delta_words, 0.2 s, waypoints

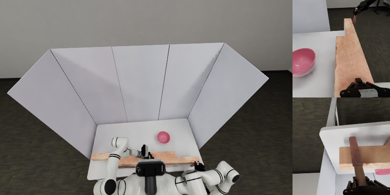R 469 1220 283, -2 61 79, -100 0 -3, 24. L 70 1264 334, 71 70 2, 3 0 -100, 0. Camera 1421, 0 75 66, 100 -1 0

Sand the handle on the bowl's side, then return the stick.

R left 15 up 2 away 3 tipaway 1 close 24 L left 2 down 2 tipleft 1
